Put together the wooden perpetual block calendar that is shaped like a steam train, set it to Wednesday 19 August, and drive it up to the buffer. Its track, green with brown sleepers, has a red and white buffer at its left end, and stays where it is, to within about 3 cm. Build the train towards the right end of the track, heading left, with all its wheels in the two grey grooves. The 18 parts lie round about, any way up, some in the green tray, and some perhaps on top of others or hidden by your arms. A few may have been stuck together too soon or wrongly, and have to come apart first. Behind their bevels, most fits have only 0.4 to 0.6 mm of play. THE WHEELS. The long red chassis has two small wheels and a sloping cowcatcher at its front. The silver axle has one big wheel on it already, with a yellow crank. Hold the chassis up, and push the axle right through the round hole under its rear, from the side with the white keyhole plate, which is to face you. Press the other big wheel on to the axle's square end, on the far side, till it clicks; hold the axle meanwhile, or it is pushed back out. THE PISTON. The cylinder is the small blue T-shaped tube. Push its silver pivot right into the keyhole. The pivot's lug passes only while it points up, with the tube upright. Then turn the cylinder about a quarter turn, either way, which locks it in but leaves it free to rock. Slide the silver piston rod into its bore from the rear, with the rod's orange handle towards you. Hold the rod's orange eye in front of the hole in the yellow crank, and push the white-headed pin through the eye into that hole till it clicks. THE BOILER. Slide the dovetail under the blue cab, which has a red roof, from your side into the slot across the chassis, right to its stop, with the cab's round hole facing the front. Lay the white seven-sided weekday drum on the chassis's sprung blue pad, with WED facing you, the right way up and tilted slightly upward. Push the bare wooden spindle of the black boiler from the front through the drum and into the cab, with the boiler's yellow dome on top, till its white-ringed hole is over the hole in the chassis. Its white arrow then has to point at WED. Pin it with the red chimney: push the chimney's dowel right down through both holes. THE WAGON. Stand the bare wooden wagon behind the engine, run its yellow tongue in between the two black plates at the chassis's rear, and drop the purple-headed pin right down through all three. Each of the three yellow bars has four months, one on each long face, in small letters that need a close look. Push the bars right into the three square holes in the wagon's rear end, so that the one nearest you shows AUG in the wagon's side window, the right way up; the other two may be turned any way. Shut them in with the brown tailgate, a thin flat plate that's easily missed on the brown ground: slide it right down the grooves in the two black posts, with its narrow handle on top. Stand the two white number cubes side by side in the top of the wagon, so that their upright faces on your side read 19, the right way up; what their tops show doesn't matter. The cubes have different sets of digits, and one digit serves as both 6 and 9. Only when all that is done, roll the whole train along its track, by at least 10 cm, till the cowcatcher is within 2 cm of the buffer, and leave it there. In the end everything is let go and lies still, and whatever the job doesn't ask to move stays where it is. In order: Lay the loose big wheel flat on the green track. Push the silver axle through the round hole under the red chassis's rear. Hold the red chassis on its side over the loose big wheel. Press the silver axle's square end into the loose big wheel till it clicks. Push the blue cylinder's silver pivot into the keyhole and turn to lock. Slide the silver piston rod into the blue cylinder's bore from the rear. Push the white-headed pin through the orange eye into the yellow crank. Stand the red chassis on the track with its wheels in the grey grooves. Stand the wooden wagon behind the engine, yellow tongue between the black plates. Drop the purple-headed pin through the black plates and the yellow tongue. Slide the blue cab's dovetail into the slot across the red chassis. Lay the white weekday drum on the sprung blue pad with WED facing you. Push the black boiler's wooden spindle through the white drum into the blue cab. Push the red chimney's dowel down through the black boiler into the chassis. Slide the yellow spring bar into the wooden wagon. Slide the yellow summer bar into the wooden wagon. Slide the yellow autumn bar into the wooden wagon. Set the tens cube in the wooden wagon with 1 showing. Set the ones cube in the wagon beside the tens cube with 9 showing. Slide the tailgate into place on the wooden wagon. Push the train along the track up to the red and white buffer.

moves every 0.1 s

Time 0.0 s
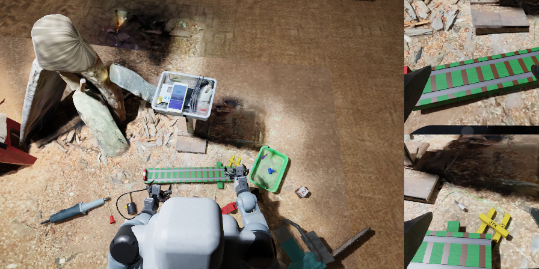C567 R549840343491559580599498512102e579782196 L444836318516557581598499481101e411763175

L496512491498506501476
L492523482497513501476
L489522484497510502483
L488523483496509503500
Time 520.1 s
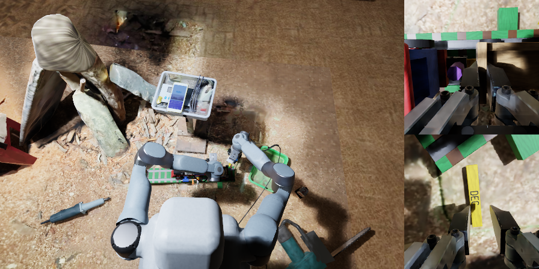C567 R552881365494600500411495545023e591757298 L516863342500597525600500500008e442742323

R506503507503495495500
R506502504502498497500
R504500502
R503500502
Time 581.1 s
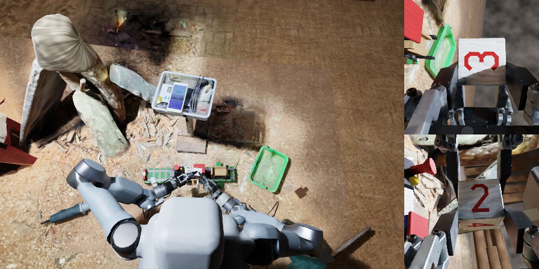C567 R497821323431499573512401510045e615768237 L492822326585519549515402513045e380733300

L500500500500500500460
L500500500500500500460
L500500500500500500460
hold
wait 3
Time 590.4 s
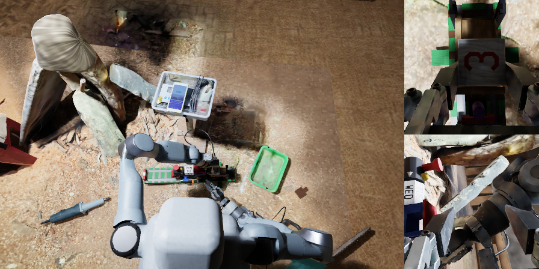C567 R506821313431499573512401510057e620760233 L526856340549587496500496400045e431723327

L499503501
L499503500
L499502500
L499502500e496505499
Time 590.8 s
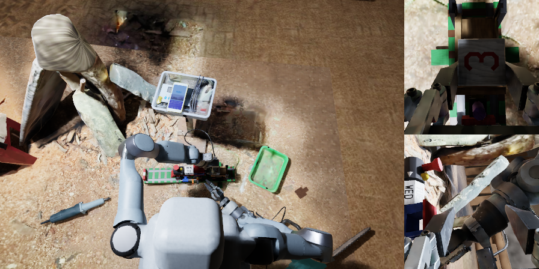C567 R506821313431499573512401510057e620760233 L526856340549587496500496400045e431724326

L499503500e496505499
L499503500
L498503500
L497504500
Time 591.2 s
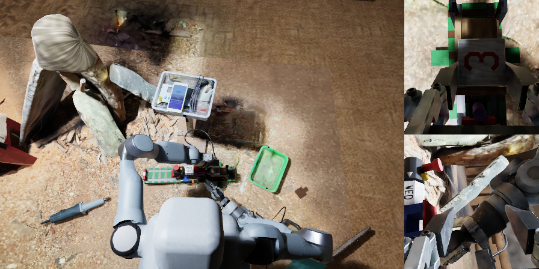C567 R506821313431499573512401510057e620760233 L526857340549587496500496400045e430725326

L498503500
L498503500
L498503500
L498503500
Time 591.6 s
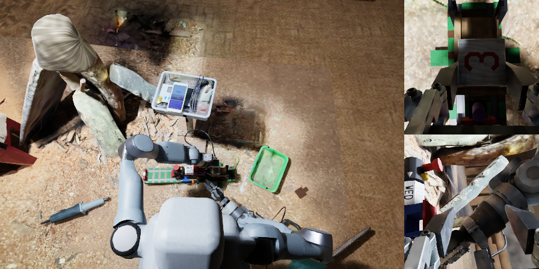C567 R506821313431499573512401510057e620760233 L526857339550587496500496400045e430725326

L498502500
L497502500
L497502500
L497502500
L497502500
L497502500
L498502500500500501514
L498502500500500501508
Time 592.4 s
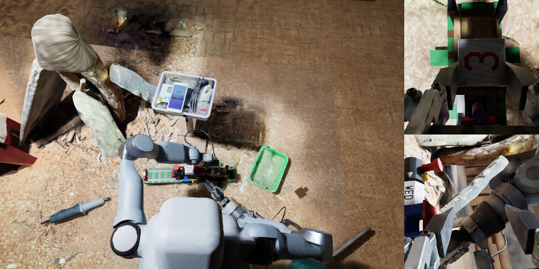C567 R506821313431499573512401510057e620760233 L526858339549587496500496400048e430726326

L498502500500500500506
hold
hold
hold
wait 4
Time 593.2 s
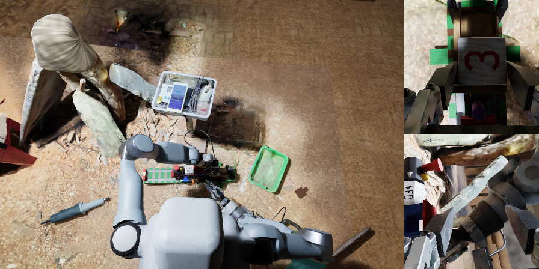C567 R506821313431499573512401510057e620760233 L526858339549587496500496400052e430725326

L494487500501500500514
L488475501501500501514
L486467501500499501510
L489466498499498500500
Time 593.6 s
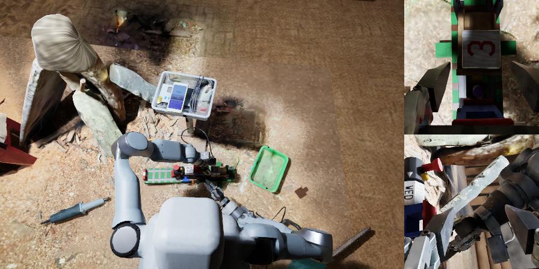C567 R506821313431499573512401510057e620760233 L521849340548588497501496400065e424718326

L485469494498496502500
L481471492497494503500
L479472491497493503500
L478473492497493503500
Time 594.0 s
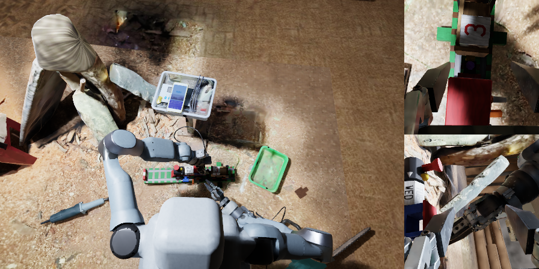C567 R506821313431499573512401510057e620760233 L511839338544590498511492401065e415709324

L479474491497493503500
L479474492497492503500
L478478489497493503500
L476481487497494503500
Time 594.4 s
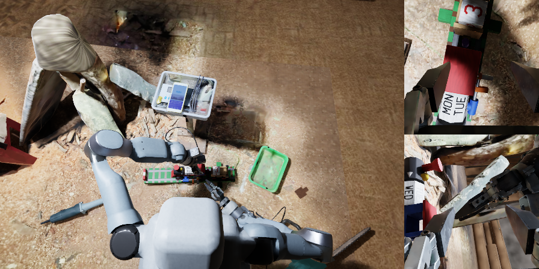C567 R506821313431499573512401510057e620760233 L502831335540592499523489403065e406701320

L474490483497494503500
L472498481498495502500
L471502478498496502500e486487490
L471502479498495503500e489485491
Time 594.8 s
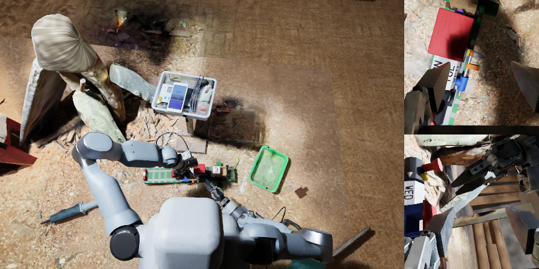C567 R506821313431499573512401510057e620760233 L490830329537593499531487406065e398697315

L471501480498495503500
L471501479497495502500
L471501479497495502500
L471501481498496503500e486491488
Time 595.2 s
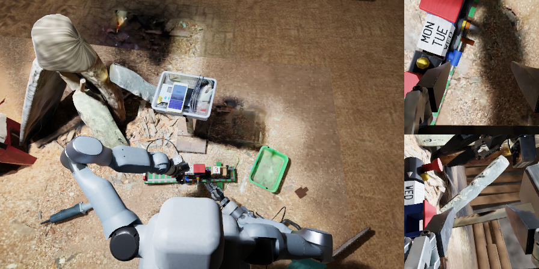C567 R506821313431499573512401510057e620760233 L478831321534594499538485409065e391695310

L471502480498496503500e488490488
L471502480498495502500
L471502480497495502500
L471501480497495503500
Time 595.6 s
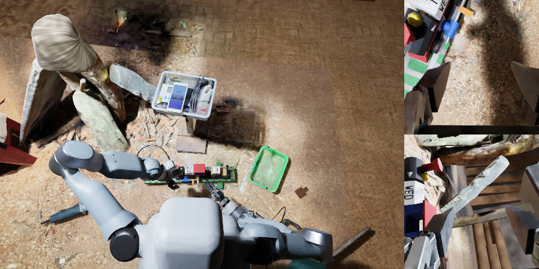C567 R506821313431499573512401510057e620760233 L465832314530595498545483412065e385692304

L471501481498495503500
L471501481498495502500
L471502480498495502500e488491484
L472501480497495503500e491490485
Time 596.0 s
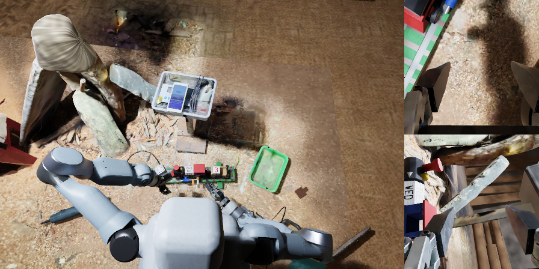C567 R506821313431499573512401510057e620760233 L455833308528596498551483416065e379691297

L471501480497495503500
L471501482498495502500
L471502480498495502500
L472502480497495503500e490492482
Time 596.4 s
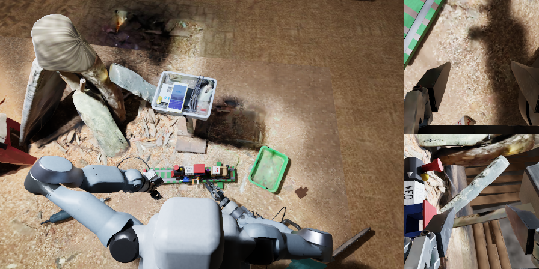C567 R506821313431499573512401510057e620760233 L441835300524597496559482421065e372689288

L472501480497495503500e493490483
L472501482498495502500
L471501481498495502500
L471501481498494502500
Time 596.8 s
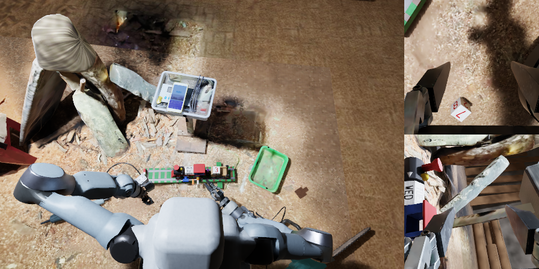C567 R506821313431499573512401510057e620760233 L429836293521598495565482426065e368685280

L472501482498494502500
L472502481497495502500e498490488
L473502483500499501500
L473502485503502500500
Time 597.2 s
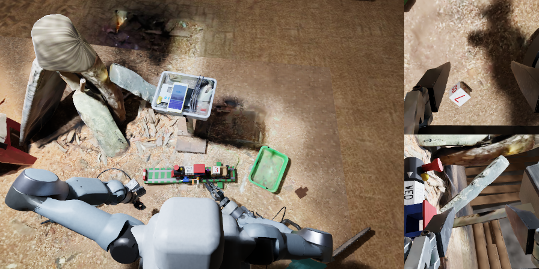C567 R506821313431499573512401510057e620760233 L418837287520598495568483428065e367682275

L482500489506507496500
L490500494509512494500
L493500496510513494500
L493500496510513493500
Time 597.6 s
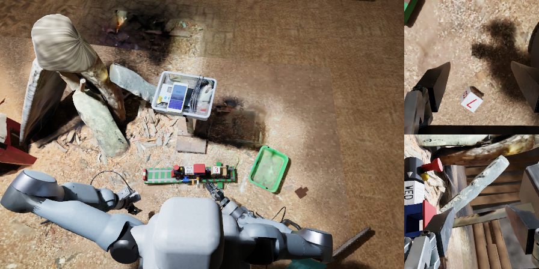C567 R506821313431499573512401510057e620760233 L416836284529595504552487416065e368679273

L492501497510514493500
L491502497510514493500
L492503497509513492500
L491504496508513492500
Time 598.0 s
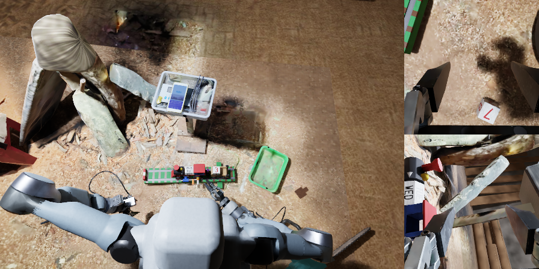C567 R506821313431499573512401510057e620760233 L414836282543590509532495405065e366681272

L491505496508513492500
L491505497508513491500
L490506497507514490500
L488508497505514490500
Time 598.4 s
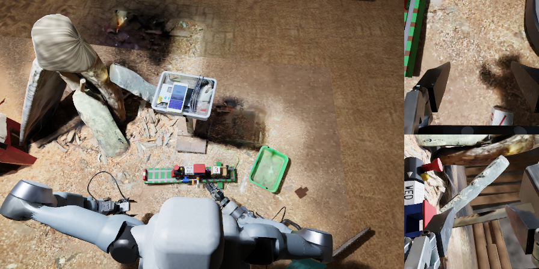C567 R506821313431499573512401510057e620760233 L413837279558581507511501401065e362689266

L488510499504514490500e484531471
L488510499504514489500e483536464
L487512502500513488500
L484515502496512489500
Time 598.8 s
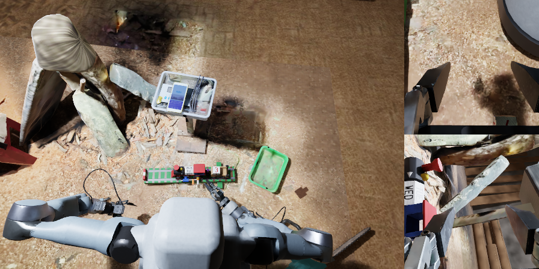C567 R506821313431499573512401510057e620760233 L410841274572569491489499401065e356706252

L483516505493505494500
L485513506492500497500e503561451
L489510509494498499500
L492507510495499499500
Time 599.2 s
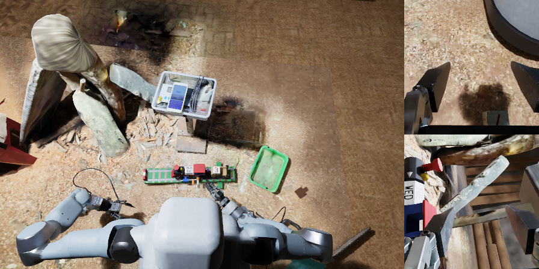C567 R506821313431499573512401510057e620760233 L405846274575564481486487402065e355727235

L496504506497499500500
L497504505497497501500
L496504501495496502500
L496505499494496503500
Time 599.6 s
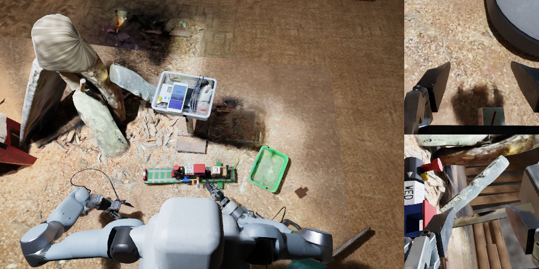C567 R506821313431499573512401510057e620760233 L403849274574564479490480402065e356732233

L496505499494496503500
L497505500494496502500e502507497
L499503501497498501500
L500500503
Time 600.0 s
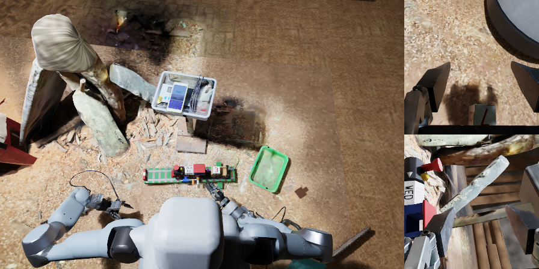C567 R506821313431499573512401510057e620760233 L403850273573564478494473404065e357734233

L500499503
L500499503
L500499503
L500499503
L500499503
L500499502
L500499502
hold
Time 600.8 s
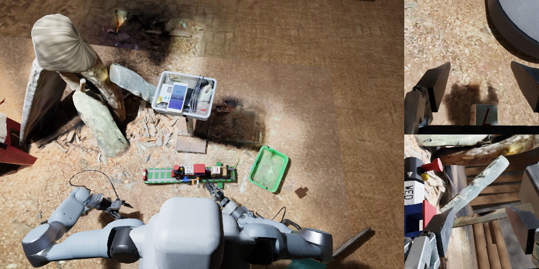C567 R506821313431499573512401510057e620760233 L403850274573565478494474404065e357734233

hold
L497504499495495504500
L494509497490490507500
L494510493489489509500
L495511492489488510500
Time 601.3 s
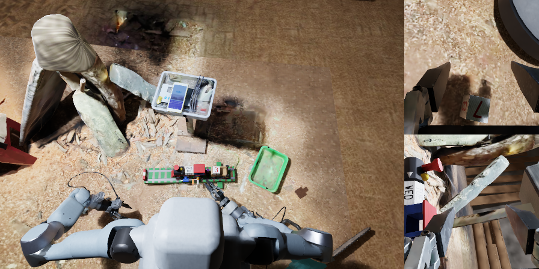C567 R506821313431499573512401510057e620760233 L400854274568570480511463408065e356731234

L496509492490488510500
L497509491491489509500
L497508491491489509500
L497508493492488510500
